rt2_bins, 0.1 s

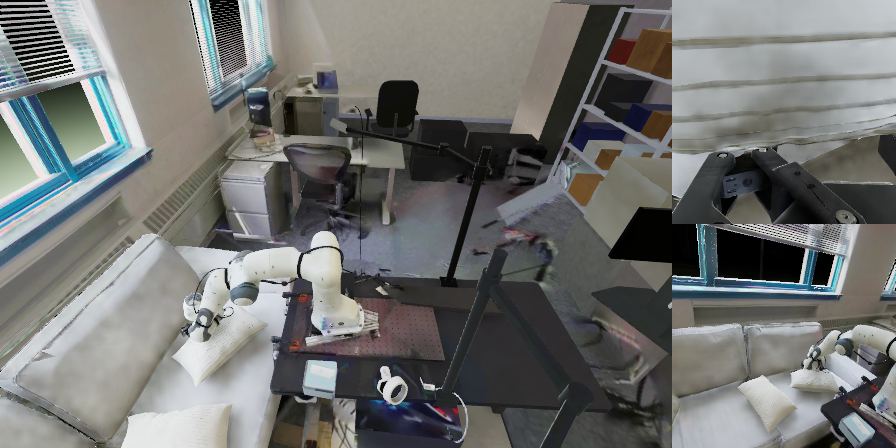R 700 -102 67, 28 -18 -94, 64 77 5, 71. Camera -103 888 1506, 6 -81 -59, -100 -7 0

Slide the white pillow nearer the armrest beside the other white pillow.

0 118 132 130 133 131 112 38
